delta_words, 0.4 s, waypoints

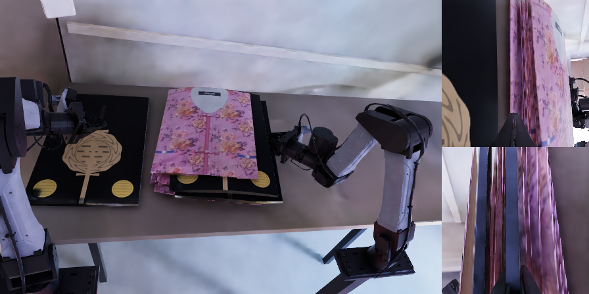R 273 693 708, -74 20 64, 23 97 -4, 8. L -221 650 633, 74 39 55, 45 -89 3, 0. Camera 755, 13 73 67, 98 -17 0

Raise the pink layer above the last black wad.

R left 1 up 3 away 1 tipaway 1 tipleft 1 close 8 L right 134 up 10 away 23 tipnear 5 cw 9 tipleft 8
